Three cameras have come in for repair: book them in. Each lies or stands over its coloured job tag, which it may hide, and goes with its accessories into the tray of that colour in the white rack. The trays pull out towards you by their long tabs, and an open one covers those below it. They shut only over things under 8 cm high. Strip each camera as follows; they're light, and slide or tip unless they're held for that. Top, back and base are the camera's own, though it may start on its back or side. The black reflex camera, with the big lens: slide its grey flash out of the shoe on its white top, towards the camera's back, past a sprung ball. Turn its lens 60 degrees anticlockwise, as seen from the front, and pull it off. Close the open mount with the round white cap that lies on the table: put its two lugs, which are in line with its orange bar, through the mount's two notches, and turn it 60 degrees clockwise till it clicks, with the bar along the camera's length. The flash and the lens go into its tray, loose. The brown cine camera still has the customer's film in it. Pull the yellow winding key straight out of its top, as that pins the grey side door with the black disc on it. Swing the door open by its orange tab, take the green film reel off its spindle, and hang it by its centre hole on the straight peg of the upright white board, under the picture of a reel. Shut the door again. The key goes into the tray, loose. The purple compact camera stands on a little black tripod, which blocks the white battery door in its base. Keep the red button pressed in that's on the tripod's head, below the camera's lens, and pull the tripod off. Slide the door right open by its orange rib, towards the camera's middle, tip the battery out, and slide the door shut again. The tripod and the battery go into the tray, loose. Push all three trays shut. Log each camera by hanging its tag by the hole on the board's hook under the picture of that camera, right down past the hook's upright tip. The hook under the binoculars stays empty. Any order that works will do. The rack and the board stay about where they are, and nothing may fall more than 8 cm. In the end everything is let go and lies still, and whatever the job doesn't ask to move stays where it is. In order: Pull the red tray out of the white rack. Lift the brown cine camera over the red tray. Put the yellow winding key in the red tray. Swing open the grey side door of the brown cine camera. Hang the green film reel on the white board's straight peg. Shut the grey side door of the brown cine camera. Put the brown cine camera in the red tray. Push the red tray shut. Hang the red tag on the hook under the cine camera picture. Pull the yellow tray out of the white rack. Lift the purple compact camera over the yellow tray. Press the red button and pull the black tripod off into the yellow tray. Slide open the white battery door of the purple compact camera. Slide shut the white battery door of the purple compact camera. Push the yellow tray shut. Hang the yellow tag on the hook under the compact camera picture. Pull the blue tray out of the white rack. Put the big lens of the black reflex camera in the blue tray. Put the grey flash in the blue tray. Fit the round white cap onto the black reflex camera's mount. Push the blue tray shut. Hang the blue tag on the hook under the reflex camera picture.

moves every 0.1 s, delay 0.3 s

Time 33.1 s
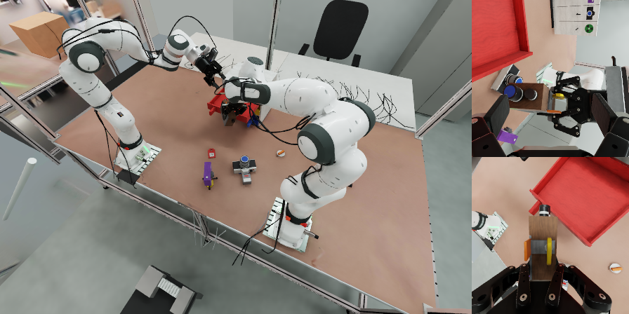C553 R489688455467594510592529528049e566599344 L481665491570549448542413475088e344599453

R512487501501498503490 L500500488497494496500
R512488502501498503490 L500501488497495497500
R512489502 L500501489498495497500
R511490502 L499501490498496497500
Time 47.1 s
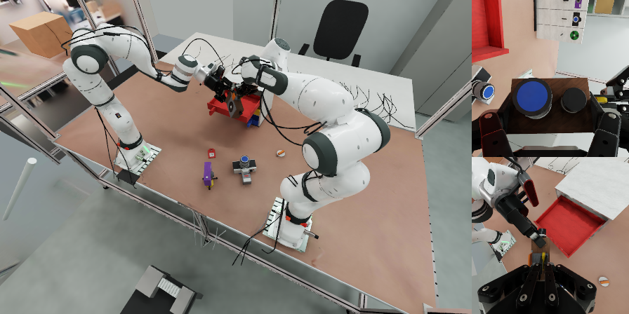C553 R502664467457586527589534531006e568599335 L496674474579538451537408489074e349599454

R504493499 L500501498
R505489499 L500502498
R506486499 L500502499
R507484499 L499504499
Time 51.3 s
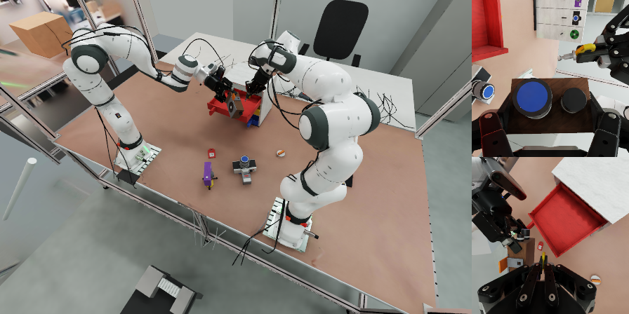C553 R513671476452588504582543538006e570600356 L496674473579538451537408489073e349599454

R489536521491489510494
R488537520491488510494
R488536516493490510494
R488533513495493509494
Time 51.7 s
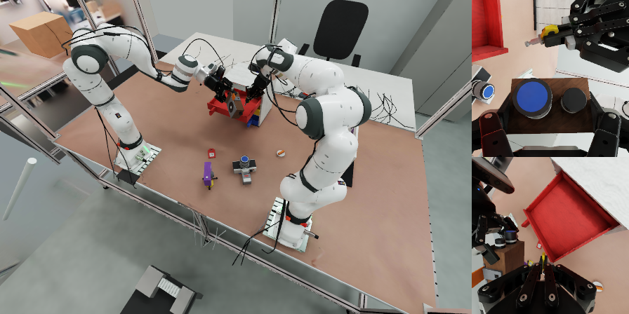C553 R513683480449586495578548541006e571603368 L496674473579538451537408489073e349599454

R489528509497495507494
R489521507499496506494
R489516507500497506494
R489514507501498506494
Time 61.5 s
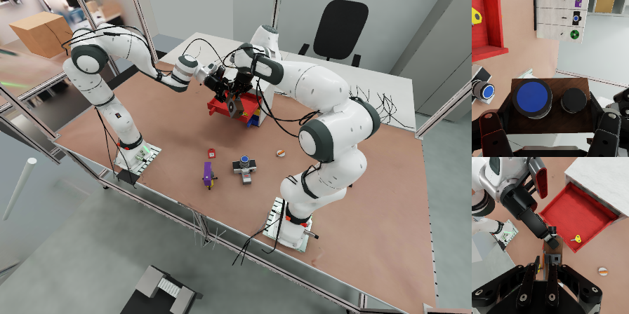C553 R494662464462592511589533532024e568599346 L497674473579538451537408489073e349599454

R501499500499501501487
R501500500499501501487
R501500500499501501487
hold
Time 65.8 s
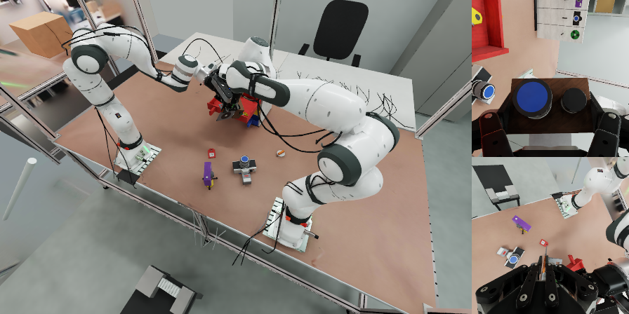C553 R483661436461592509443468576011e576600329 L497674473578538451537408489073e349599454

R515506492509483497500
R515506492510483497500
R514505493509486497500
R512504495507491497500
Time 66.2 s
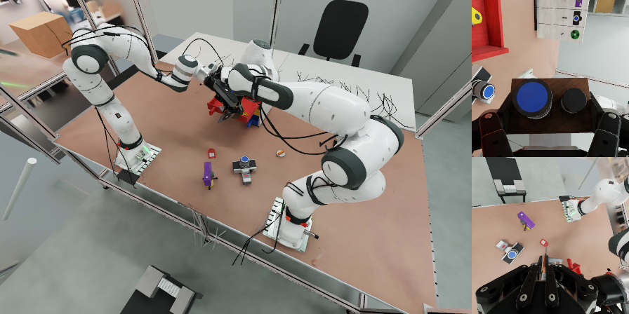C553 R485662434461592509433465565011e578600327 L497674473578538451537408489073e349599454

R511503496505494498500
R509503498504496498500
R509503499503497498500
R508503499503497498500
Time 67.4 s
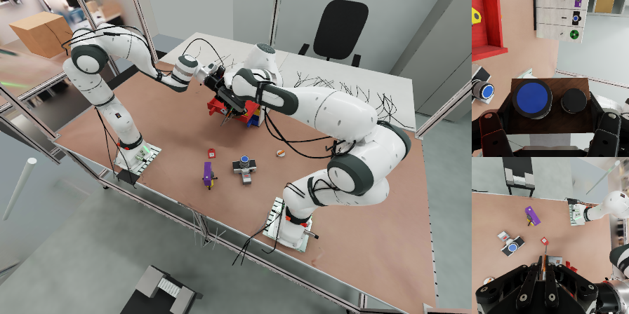C553 R489664431462592511423462552011e580601324 L497674473579537451537408489073e349599454

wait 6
R499499501500500500515
R499499501500500500515
R499499501500500500515
hold
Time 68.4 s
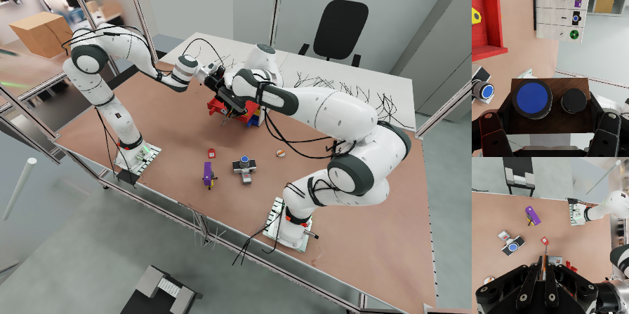C553 R489664431462592511423462552011e581601323 L497674473579537451537408489073e349599454

hold
hold
hold
hold
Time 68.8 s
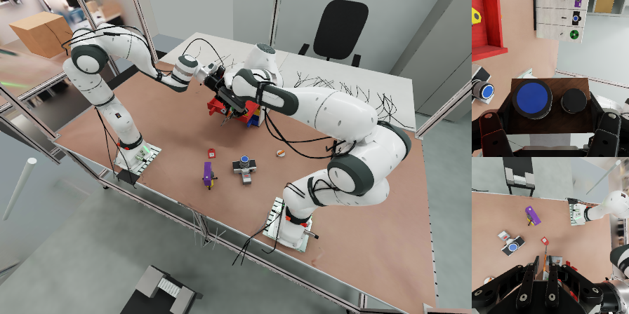C553 R489663431462592511423462552026e581601323 L497674473579537451537408489073e349599454

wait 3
R503489500
R508479499
R512471497 L499501499498497505490
R517466494 L499502499496495510490
R514460497498504496505 L497503499492492517490
R510456501497508492505 L496504498491491522490
R502458512496513487513 L495503497491490524490
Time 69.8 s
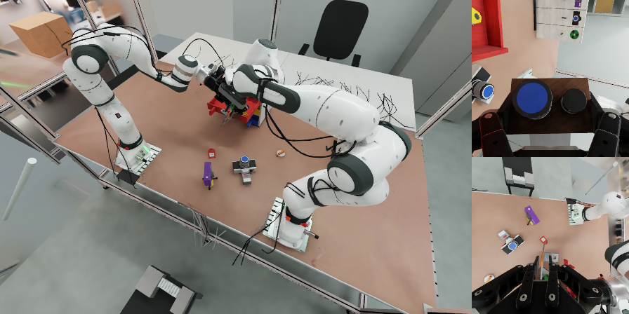C553 R490658432462592512423461551026e580601323 L497674473579538451538408490073e349599454

R493464524496516484508 L495501497491489524490
R488478525496512487508 L498500499494491518490
R482495535495513487508 L498501499493491517490
R483506542494514486508 L497503499492491518490
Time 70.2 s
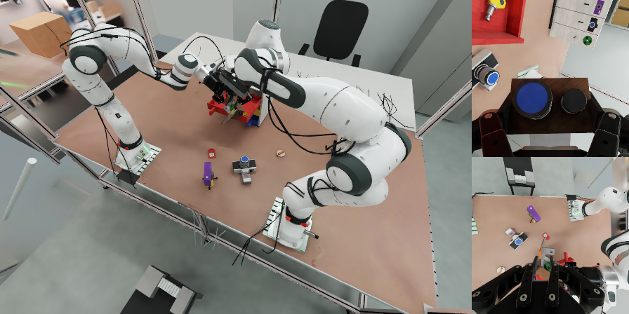C553 R494644434472595515425469559039e578601326 L494676472573549452558418505073e348599453

R486508535495512489508 L497504500494492516490
R485515534496513489508 L497503500493493516490
R487521533497514488508 L496502499492492516490
R489521527497513488507 L496501499493493515490
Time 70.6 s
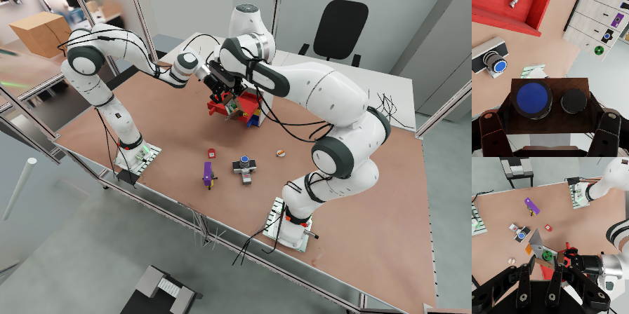C553 R491642442486598516429478567046e571599337 L493677471569555453568428515073e348599452

R491528521498513488500 L496501498492493516490
R494531517498512489500 L496501498492493515490
R497532513499512489500 L496501499492494515490
R497524507499509492500 L497500501494495512490
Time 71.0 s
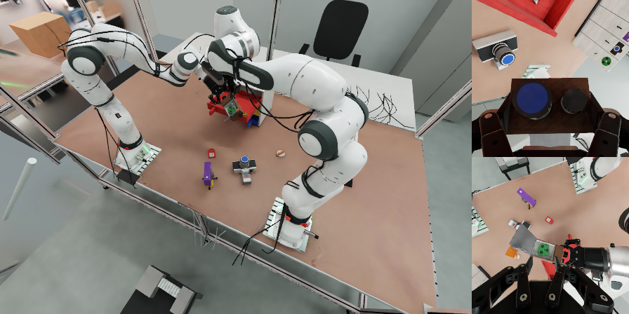C553 R488650454501599516437488577055e564600352 L491679470564561452576441526073e348599452

R498520501499508493500 L498500502494495511490
R500516496500506494500 L499500503495496510490
R501514493500506495500 L500501503495496510490
R500513491500505495500 L501500503496497509490
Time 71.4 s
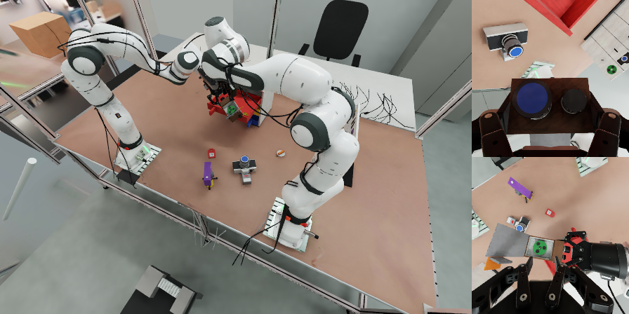C553 R489658458511598515443493582055e561601359 L489680469560563450580451534073e348599452

R501513491500504495500 L502500504497497508490
R501515490500504495500 L502501504497497508490
R501516490500504496500 L503501504497497508490
R501514490500503496500 L503501504498498507490
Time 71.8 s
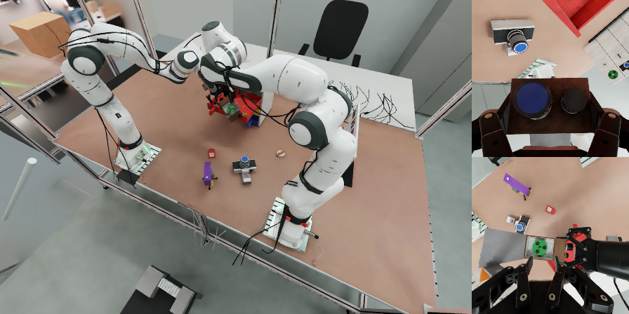C553 R490661459516598515448495585055e560602361 L487680468557564449582459540073e348599452

R500511491500502497500 L503502504495497509490
R499508492 L502503504492495512490
R498507492 L503503505494496511490
R498506492 L505502506497497508490
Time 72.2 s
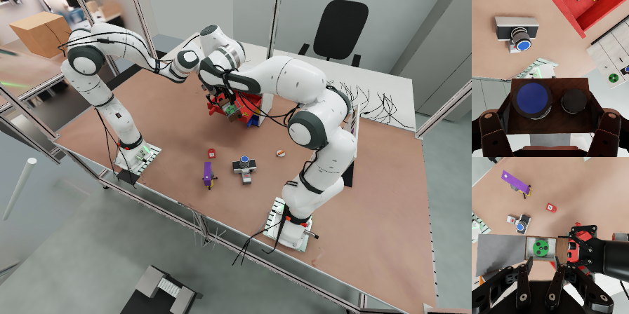C553 R491664458518597515449496586055e560602361 L487680468556564448582463543073e348599452

R498506492 L506501507499498505490
R498505493 L506501506500499504490
R500504495 L505501506500499504490
R501501497 L505501506500500504490
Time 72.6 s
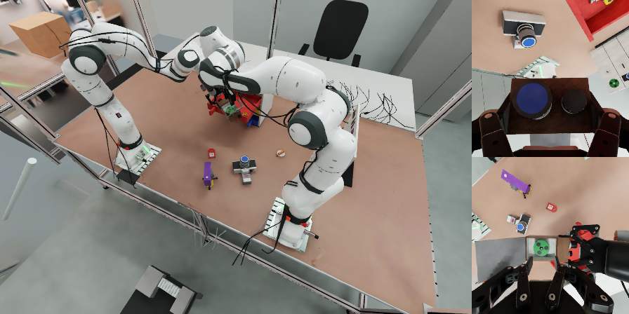C553 R490664458519597515450496586055e560602361 L486680467554565446583471548073e348599453

L506501505500500503490
R502498500 L505501503
R502498500 L504501501
R502498500
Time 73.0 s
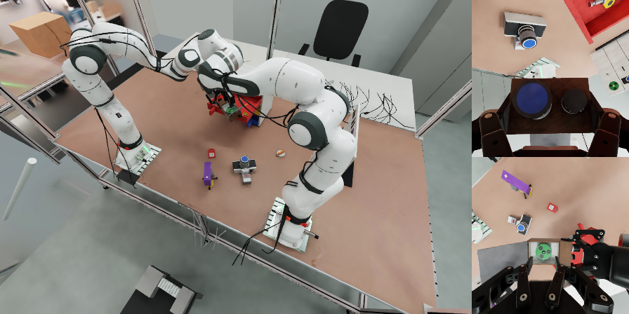C553 R490666456520597515450497587055e559602361 L486680468552566446583473548073e349599454

R502498500
R502498500 L498499499
R501498500 L498499499
R501498500 L498499499
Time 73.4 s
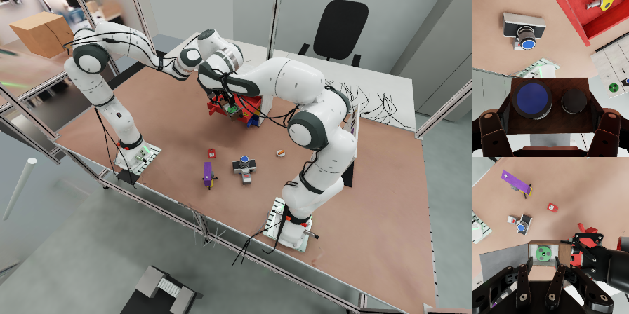C553 R490666456520597515450497587055e559602361 L488681469552566446584474548073e351600455

L498499499
L498499500
L498499500
L498499500
L498499500
L498499500
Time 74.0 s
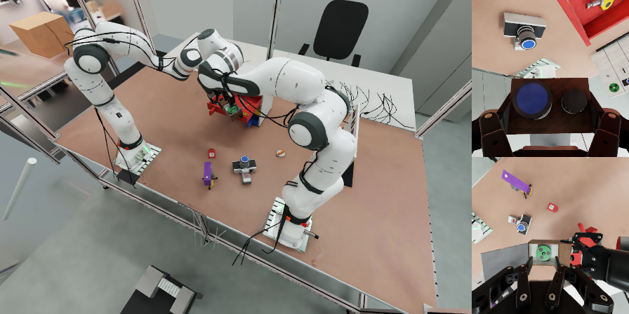C553 R490665456520597515450497587055e560602361 L488681469552566446584474548073e351600455

L498499500
L498499500
L498500500
L498501500
L498502500
L498502500
L498502500
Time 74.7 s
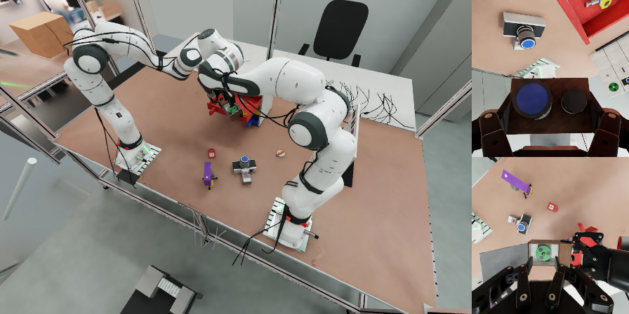C553 R490665456520597515450497587055e560602361 L488680469552566446584474548073e351600455

hold
hold
hold
hold
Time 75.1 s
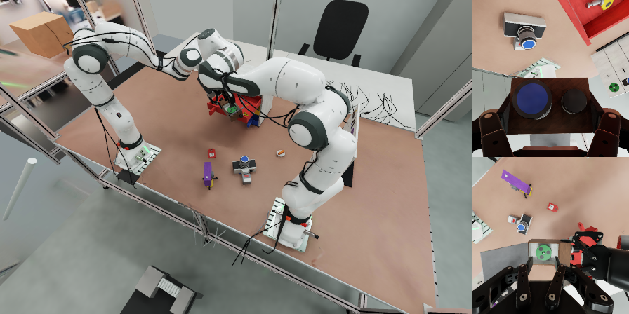C553 R490665456520597515450497587055e560602360 L487681469552566446584474548073e350600455

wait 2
R504512501501499502500
R508524502503499504500
R510533504503499504500
R511537502502499503500
R509528498
R505519497
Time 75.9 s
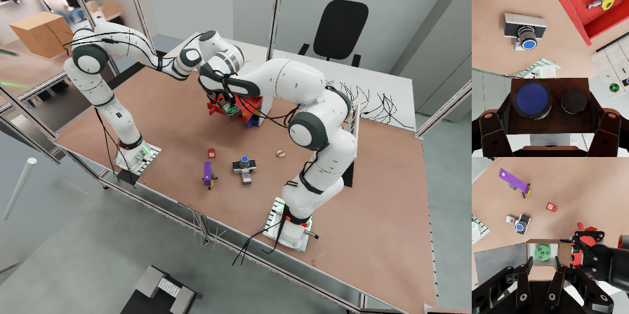C553 R491668458519597516450495587055e560602360 L487681469552567446584474548073e350600455

R503510497
R502505497 L501499499
R501503498 L501499499
R500501498 L501499499
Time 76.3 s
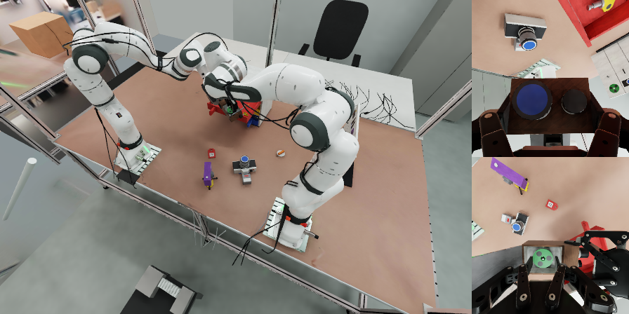C553 R493677458519597517450495586055e561601359 L487681469552567446584474548074e350600455

R500501498 L501499499
R500501498 L501499499
R500501498
R500501497
R500501497
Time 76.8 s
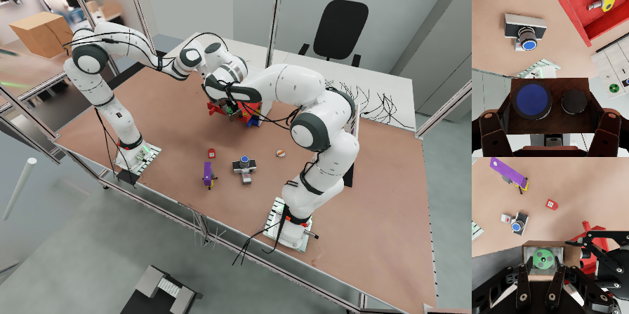C553 R493677459519597517450494586055e561601358 L487681469552567446584474548074e350600455

R499501497
R499500498499499501460
R499500499500500500460
R499501500500500500460
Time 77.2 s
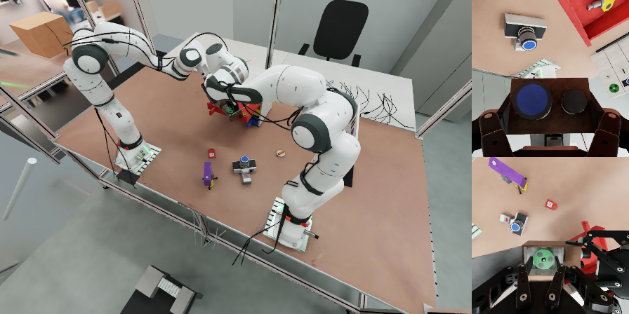C553 R494678458518597518450493586055e562601357 L487681469552567446584474548074e350600454

R500501499499500500460
R500501499499500500460
R500501499499500500460
hold
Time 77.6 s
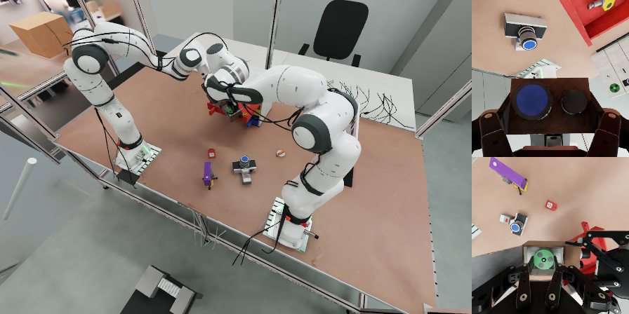C553 R494678458517597519450492586048e562601357 L487681469551567446584474548074e350600454

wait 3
R499495499
R498489498
R497482496
R495475496
R493463494
R490454492
R490462494
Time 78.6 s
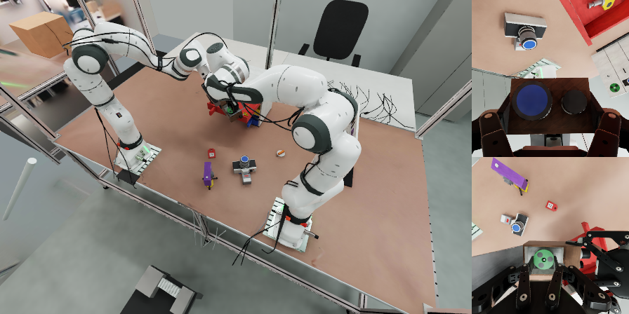C553 R494677458517597518450493586048e562601356 L487681468551567446584474548073e350600454

R490474496
R492487499
R494494501
R495496502
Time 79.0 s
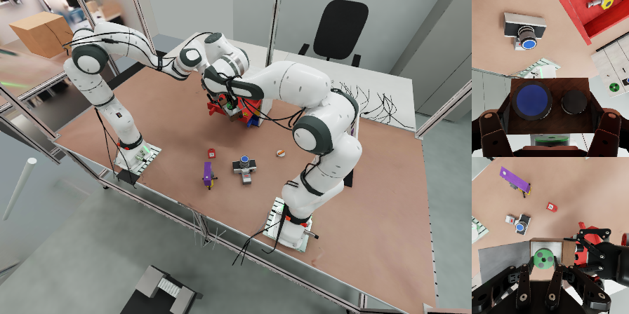C553 R493667455517597517450493586048e562601355 L487680469552567446584474548073e350600454

R494496502
R494496502
R495496502
R496498503
R497500504
